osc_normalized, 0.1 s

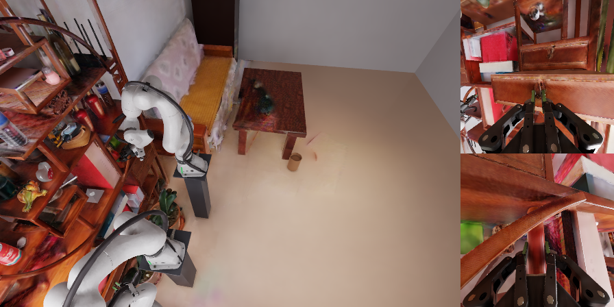R 478 -249 231, 77 27 -58, -32 95 0, 40. L 205 494 49, 93 -30 -24, 31 95 1, 17. Camera -463 607 1499, 9 -62 -78, -99 -15 0

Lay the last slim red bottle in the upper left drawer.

[-0.002, 0.000, 0.052, 0.007, -0.011, -0.001, 0.99, 0.000, 0.000, 0.000, 0.000, 0.000, 0.000, 1.00]
